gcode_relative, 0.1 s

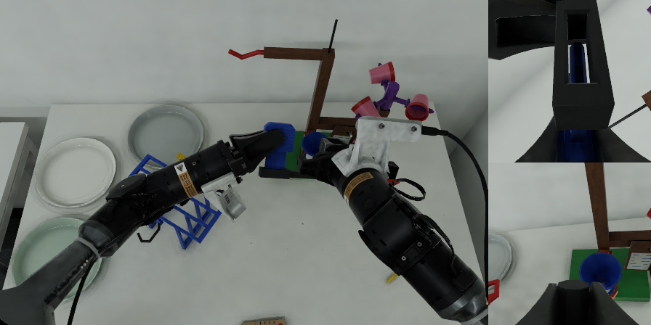R 342 -131 337, 82 14 -55, 3 -98 -20, 16. L 345 -39 362, 40 -90 15, 67 17 -73, 12. Camera -12 5 912, 50 0 -87, 0 -100 0

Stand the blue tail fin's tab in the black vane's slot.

T1 G91 G1 X0.1 Y-1.6 Z0.4 A0.0 B0.0 C0.0 S0.8
T2 G91 G1 X-1.9 Y0.4 Z-1.8 A0.1 B0.0 C0.1 S0.6
